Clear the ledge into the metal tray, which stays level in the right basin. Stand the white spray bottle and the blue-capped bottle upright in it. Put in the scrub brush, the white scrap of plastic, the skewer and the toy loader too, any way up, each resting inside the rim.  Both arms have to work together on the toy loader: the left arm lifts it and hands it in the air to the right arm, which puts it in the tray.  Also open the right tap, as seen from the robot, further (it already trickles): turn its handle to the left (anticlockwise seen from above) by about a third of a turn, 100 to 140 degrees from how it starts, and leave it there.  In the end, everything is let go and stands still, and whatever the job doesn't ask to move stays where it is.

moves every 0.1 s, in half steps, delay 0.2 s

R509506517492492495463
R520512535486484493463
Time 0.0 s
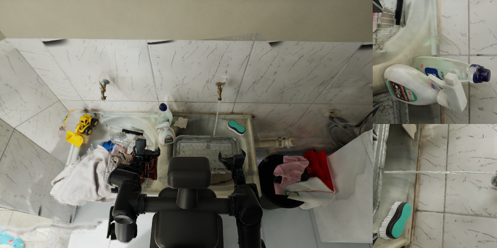C562 R564798373490527596599498511107e571781237 L450796377514556582599499483107e430794266

R532502556485478489471e602528587
R538504565483474487490e617520606
R543504571483472483500
R543504573481474485500
R531496552489484489500
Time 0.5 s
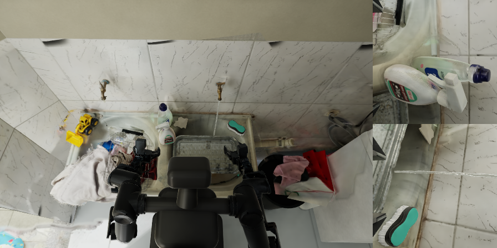C562 R569804384474545585595495532070e589784254 L450796377514556582599499483107e430794266

R529494552491484489500
R528512554481476489500
R527504546489484489500
R529498550489482489500
R526514554481474491500
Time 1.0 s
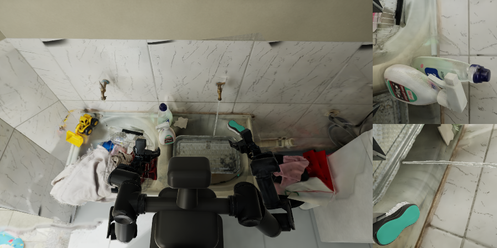C562 R577805396465559573587492548070e606781277 L450796377514556582599499483107e430794266

R531502548489484491500
R527500548489484489500
R523510548483478489500
R529502548487484489500
R523498542491488491500
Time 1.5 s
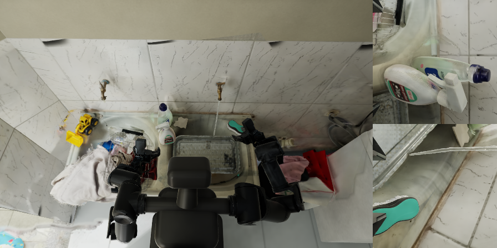C562 R581810405458570557577495563070e614772293 L450796377514556582599499483107e430794266

R518502535490488493500
R518500533492488493500
R514498529492490495500
R509498517496494498500
R507498515498496498500
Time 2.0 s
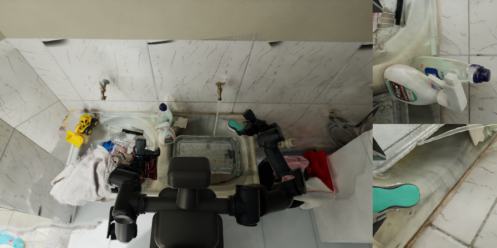C562 R587811413456579543568498573070e617764307 L450796377514556582599499483107e430794266

R507502513496494498500
R507502515496494498500
R505500516496494498500
R505502514494494498500
R503500514
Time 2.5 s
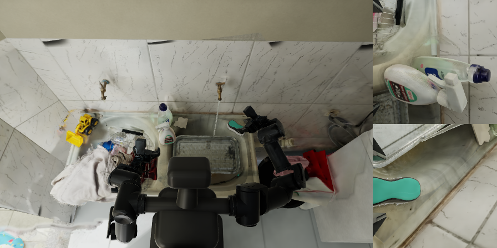C562 R589812416456581539565499576070e616762313 L450796377514556582599499483107e430794266

R501498510
R500498504
hold
hold
hold
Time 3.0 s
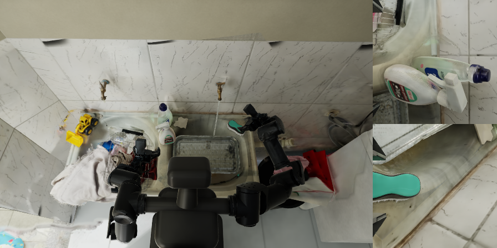C562 R589812418456582537564500577070e614761316 L450796377514556582599499483107e430794266

R494522504
R489540507
R490538503
R490532501
R492528505
R488528505
R492522505
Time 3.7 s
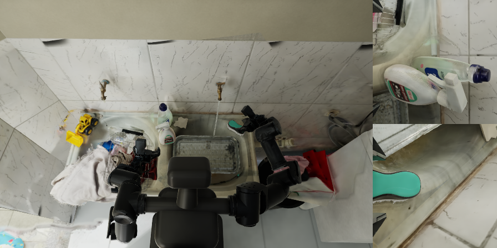C562 R587819420456582537564500577070e612763317 L450796377514556582599499483107e430794266

R494512504
R496510504
R494510506
R492512505
R491512507
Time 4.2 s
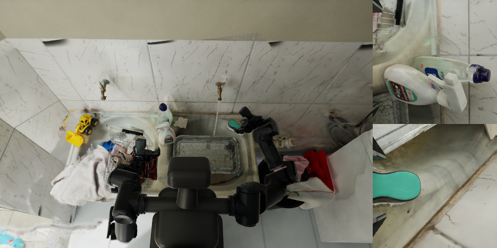C562 R586823421456582537564500577070e610765318 L450796377514556582599499483107e430794266

R496508504
hold
hold
hold
hold
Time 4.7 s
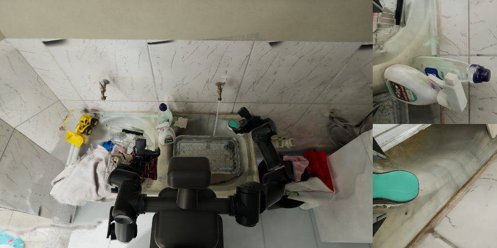C562 R584825421456582537564500577070e609766319 L450796377514556582599499483107e430794266

R500500500500500498460
R500500500500500498460
R500500500500498500460
R502500500500500500460
R502500500500500500460
R502500500500500500460
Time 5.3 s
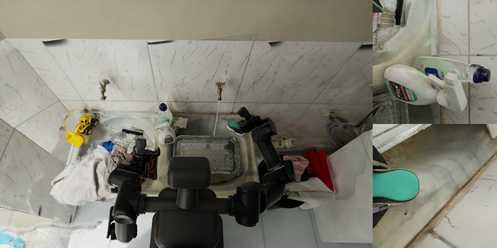C562 R584825421456582537563500577048e609765319 L450796377514556582599499483107e430794266

R500486498
R500472498
R494454494
R493446489
R494464494
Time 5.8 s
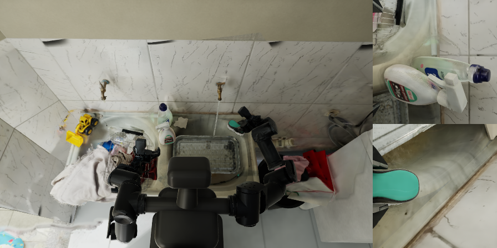C562 R584822421456582536564500577048e610765319 L450796377514556582599499483107e430794266

R498490496
hold
hold
hold
hold
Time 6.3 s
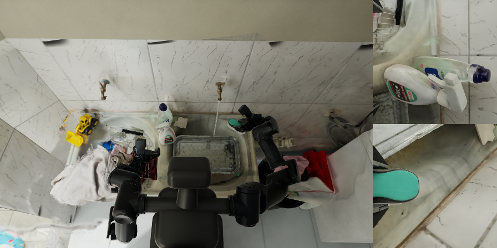C562 R584816420456582537563499577048e612764316 L450796377514556582599499483107e430794266

R485500479
R471502458500504500490
R462506441
R458508435500504500490
R469508450
R467512450502502500490
R466514444
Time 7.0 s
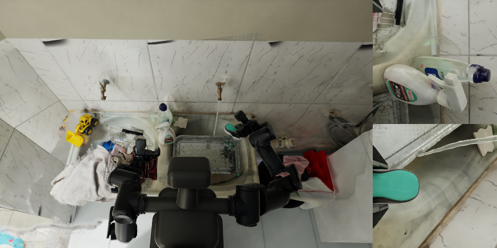C562 R576816409457582539566499575048e614767309 L450796377514556582599499483107e430794266

R462516441500502502490
R467534450
R469550456500504500490
R474550462
R484546475
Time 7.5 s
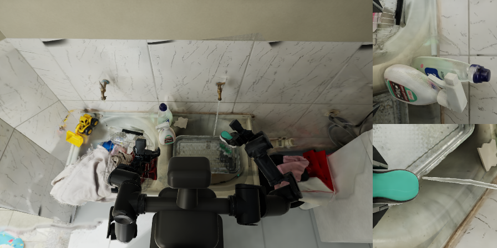C562 R569821398459581541568497573048e613772299 L450796377514556582599499483107e430794266

R495542492
R496542494
R494536494
R496522496
R498518498
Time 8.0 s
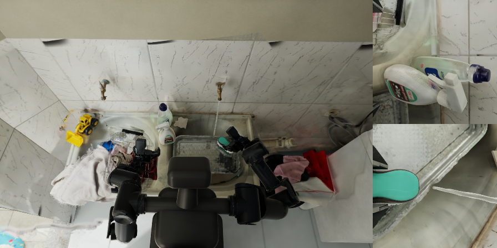C562 R566832393459581541569498573048e611776295 L450796377514556582599499483107e430794266

R498516500
R498520498
R496518498
R498518498
R498518500
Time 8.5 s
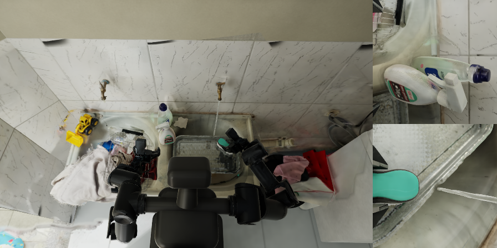C562 R566835393459581541569498573048e610777294 L450796377514556582599499483107e430794266

R498514500
R496508498
R498504498
R498504498
R498504498
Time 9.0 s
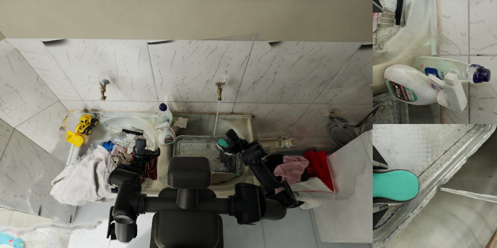C562 R566837393459581542569497573048e609777294 L450796377514556582599499483107e428794268

R498504498
R498504498
R498504498
hold
R500504498500500500525 L504488506498510502460
R500504498500500500525 L507476511496520504460
R500502498500500500522 L505458522498526506467
R500496502500500500506 L502454524495530508486
R504470498 L492452530493532510500e350432610
R509444493 L494442534493538512500e356414617
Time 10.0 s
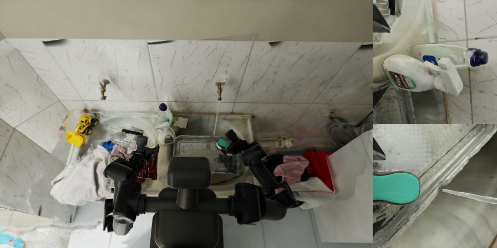C562 R566838393459581541569498573071e610777293 L455792378527559576594499467067e418790280

R512424499506502502500 L490442535495536512500e383410604
R512424499506502504500 L494454534497528510500
R510436499506500504500 L507470518496522506500
R506434506509502509500 L507474518496522504500e447430543
R497430512511504513500 L509474521496524504500e439416536
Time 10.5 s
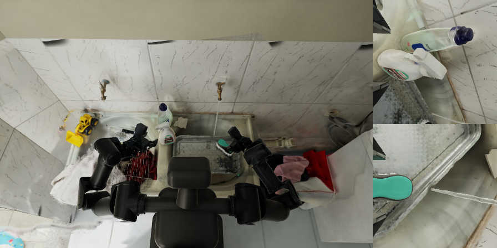C562 R567823392457579543569498572071e613775292 L455781384542566562581503442066e394774300

R497430516513504513500 L501478520495522508500
R495430518515504515500 L507478520495522508500
R493426520517504515500 L508478525496524506500e467424538
R493428520517504515500 L511480523496524506500e468418532
R493428520517504517500 L504484524495522508500
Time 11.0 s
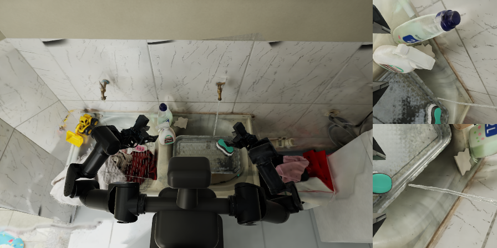C562 R566806395450568553571498570071e612775290 L459775388553569548566501425066e386759310

R493426520517506517500 L510482525496524506500
R493430520515506515500 L510482525498522506500
R493438518513504513500 L511486523498520506500e500456532
R495444516513502511500 L511490521498518504500e500462528
R497452514511502511500 L505494520498514504500
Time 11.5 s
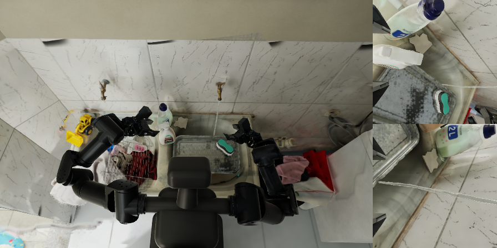C562 R563790400444554563574499567071e609779289 L461772393558574534549501413066e383746318

R497460512509502509500 L505496514498510502500
R499474508506502504500 L505496508
R500476506506502502500 L503498508498504502500
R500478506506502504500 L503498508498506502500
R500478506506502504500 L503498508498506502500
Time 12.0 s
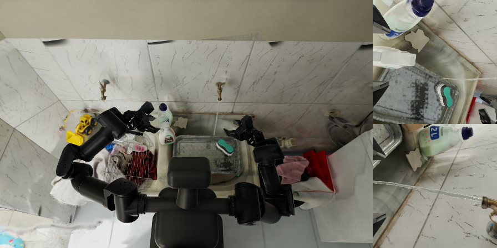C562 R563782402442546567575499566071e606780290 L462771397559576528542501409066e384742323

R500480506 L504498506
R500480506504500502500 L504498506500504500500e500486504
R500480506504500504500 L504500506500506500500e498486504
R500482504504500504500 L500500506
R500486504 L500500504500502502500
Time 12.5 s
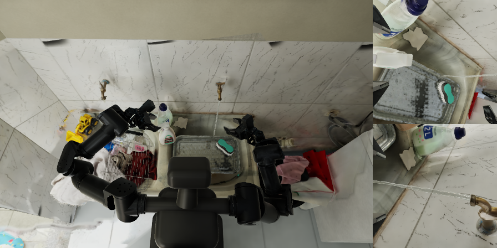C562 R562779403441543568576500565071e606781291 L463770398560576524537500407066e385740325

R500490504
R502492502
R502494500
R502496500
R500496500
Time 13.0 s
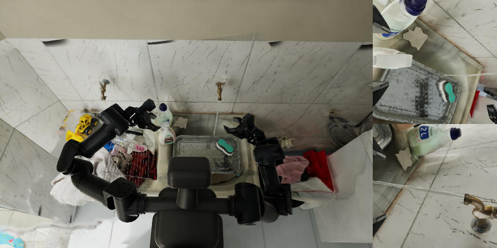C562 R562777403440541569576500565071e605781291 L463770399560577524537500407066e385740326

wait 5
L518518505500496500500
L529532510500490500500
L528528504498494498500
L520522505498496498500
L518522507
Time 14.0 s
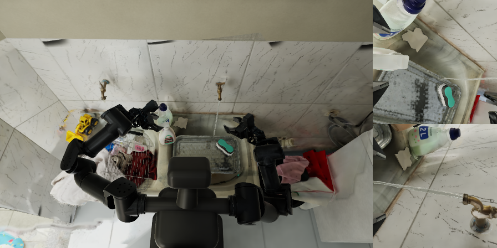C562 R562777403440541569576500565071e605781291 L467775400559577526540500408066e387742328

L520522503
L516518503500498500500
L510514505
L508512503e500494504
L506510504e500492504
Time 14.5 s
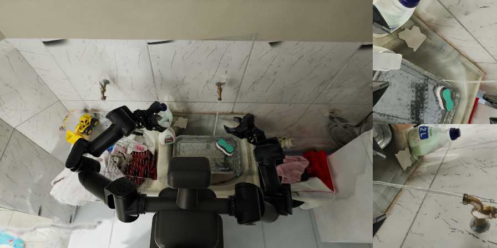C562 R562777403440541569576500565071e605781291 L471779401558577527542500409066e390745330

L504510504
L506508504
L508510503
L506508502
L502506502
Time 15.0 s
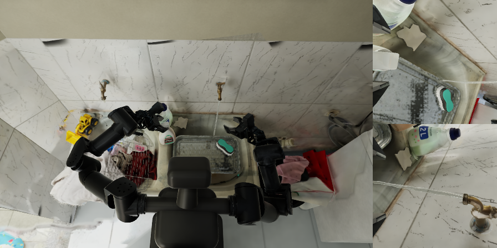C562 R562777403440541569576500565071e605781291 L473781402558576527542500409066e391745330

L500502502
hold
hold
L500500500500498500460
L500500500500498500460
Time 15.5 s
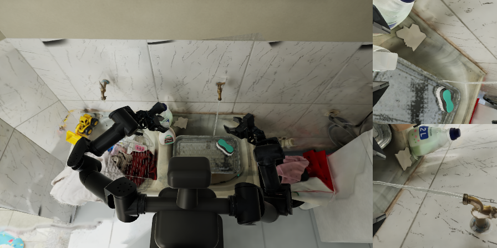C562 R562777403440541569576500565071e605781291 L473782402558577527542500409066e391746331

L502498498500500500460
L502498500500500500463
L500500500500500500471
L500500500500500500471
L500500500500500500471
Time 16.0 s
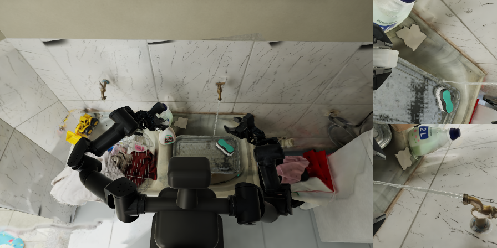C562 R562777403440541569576500565071e605781291 L473782402558577527543500410029e391746331

L500490500
L500480500
L502466500
L502458500500502498477
L504466504502502498477
L504480506504500498477
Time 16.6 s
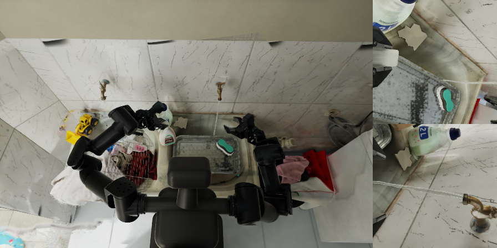C562 R562777403440541569576500565071e605781291 L473779402558577526543499410023e391745331

L502492502
L502492502
L502492502
L502494502
L502494502
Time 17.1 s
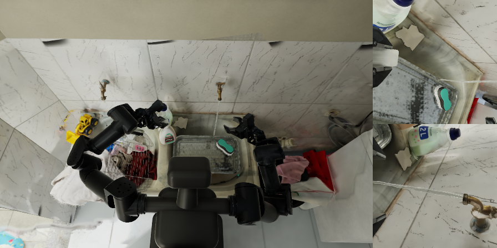C562 R562777403440541569576500565071e605781291 L473777402558577527543500409023e391744332

L502496502
hold
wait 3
L516492477
L533484456
L548484443500504500490
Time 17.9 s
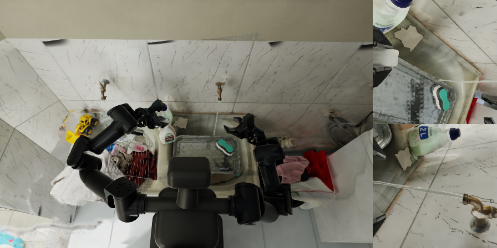C562 R562777403440541569576500565071e605781291 L474775401558577528543500410023e392744333

L550486447e517506515
L545490455500504500490e513498515
L545494461
L553498459500504500490
L561496454e529506522
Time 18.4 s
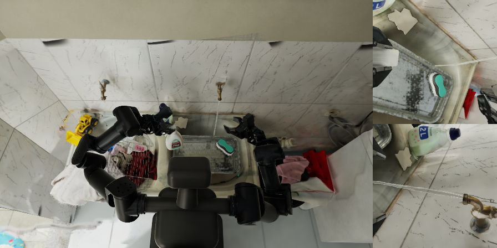C562 R562777403440541569576500565071e605781291 L484772390558577527542501409023e396746336

L561502460e523492522
L560506466500502502490
L560510466
L564512466500504500490
L566514470e526480526
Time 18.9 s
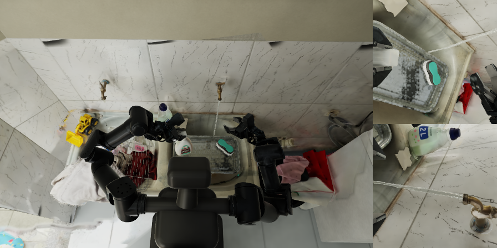C562 R562777403440541569576500565071e605781291 L501772379559576526540501408023e404747342

L566516468e526476526
L562518470502504504490
L566518468500506502490
L566516470
L560530474
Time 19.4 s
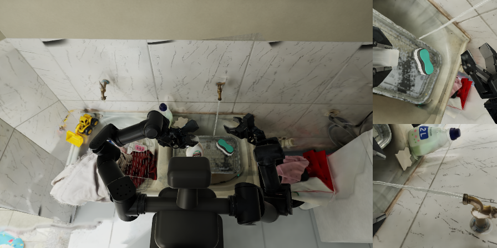C562 R562777403440541569576500565071e605781291 L516774373560576526538502407023e412746348

L558542474500502502490
L552546475e542520507
L535550480
L517552489
L509548491
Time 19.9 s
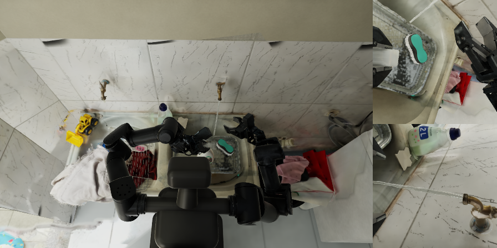C562 R562777403440541569576500565071e605781291 L531782367560575526536503407023e423750351

L509538491
L506524494
L502522496
L500522496
L498522496
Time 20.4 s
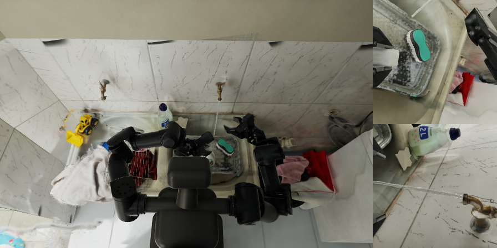C562 R562777403440541569576500565071e605781291 L533790366560576526536502407023e425755350

L500520496
L500518496
L498518496
L498518496
L500514496
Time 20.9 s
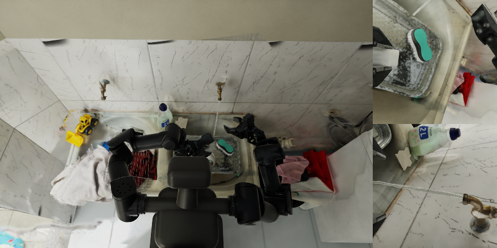C562 R562777403440541569576500565071e605781291 L533793366560576525537502407023e425756349

L500510496
L500506496
L500504496
L498504496
L498504498
